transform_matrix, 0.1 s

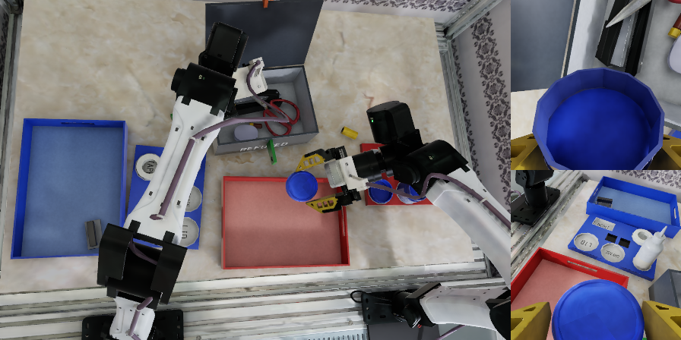R 263 -26 202, -19 87 -45, 95 27 12, 59. L 464 137 164, 40 -12 -91, -87 -35 -34, 56. Camera 153 202 860, 20 -19 -96, -5 -98 19
right matrix: -0.229 0.955 -0.190 0.263 0.403 0.271 0.874 -0.026 0.886 0.124 -0.447 0.202; gripper: 0.059
left matrix: 0.280 -0.872 0.401 0.464 -0.928 -0.353 -0.120 0.137 0.246 -0.338 -0.908 0.164; gripper: 0.056

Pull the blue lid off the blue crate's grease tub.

right gripper: 0.019
left matrix: 0.203 -0.889 0.410 0.432 -0.877 -0.352 -0.328 0.135 0.436 -0.293 -0.851 0.191; gripper: 0.015
